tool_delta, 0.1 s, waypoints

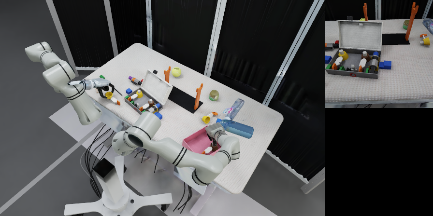R 270 1098 673, -10 97 -23, -26 20 95, 27, tips -16 97 110, -32 121 134, -29 87 77, -41 86 60, -60 81 54. L -328 1110 1020, 50 78 -38, 61 0 79, 41, tips 19 91 117, 42 124 140, 36 84 80, 49 85 63, 64 81 53. Camera 1150, 0 77 64, 100 0 0

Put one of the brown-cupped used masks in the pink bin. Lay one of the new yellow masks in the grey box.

R510497459500500500506t500500499i500499500 L473500468500500501459t500500500i500500500
